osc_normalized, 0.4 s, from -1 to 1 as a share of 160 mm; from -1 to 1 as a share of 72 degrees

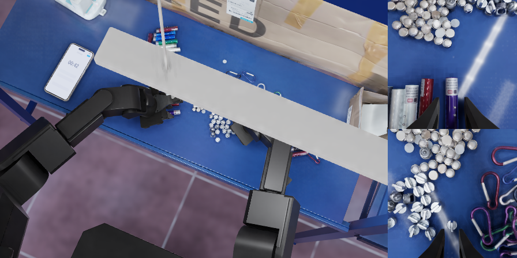R 582 -96 34, 15 33 -93, 91 -42 0, 14. L 535 95 19, 28 -48 -83, -86 -51 1, 24. Camera 207 -108 1387, 22 9 -97, 40 -92 1

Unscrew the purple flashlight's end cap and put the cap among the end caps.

[-0.091, -0.118, 0.247, -0.003, 0.002, 0.000, 0.34, -0.022, 0.009, 0.242, -0.004, 0.001, -0.005, 0.27]
